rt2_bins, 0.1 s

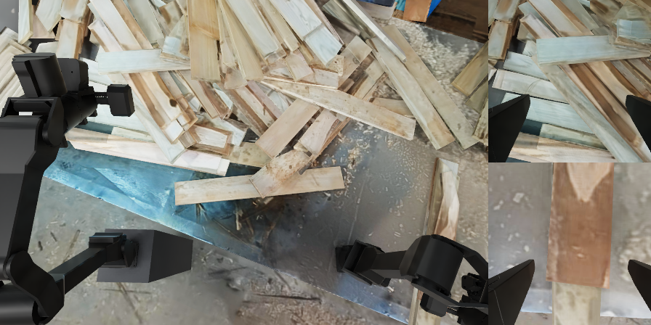R -82 -511 70, 24 -4 -97, -31 -95 -4, 85. L 353 311 265, 74 1 -67, 0 -100 -1, 86. Camera 10 -15 818, 31 0 -95, 2 -100 1

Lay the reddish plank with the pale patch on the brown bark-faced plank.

0 128 128 140 128 128 128 3 128 128 128 128 128 128 0
